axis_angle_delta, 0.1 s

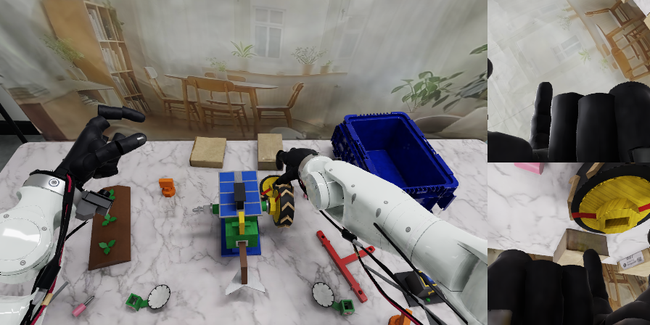R 624 -122 75, 3 51 -86, -97 23 10, 57, tips -34 -119 203, -20 -190 200, -30 -137 94, -13 -136 82, 2 -128 80. L 478 166 364, 28 -96 9, 95 26 -17, 55, tips -49 132 191, -36 193 188, -29 139 86, -18 136 76, 1 130 70. Camera 86 -10 715, 68 0 -73, -1 -100 0

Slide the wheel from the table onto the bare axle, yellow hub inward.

right position: 0.0 -0.1 -0.2; rotation: -0.83 -0.16 0.54 0.3; gripper: 6.0; thumb: 0.0 0.0 0.0; index: 0.0 0.0 0.0
left position: 0.0 0.0 0.0; gripper: 5.7; thumb: 0.0 0.0 0.0; index: 0.0 0.0 0.0
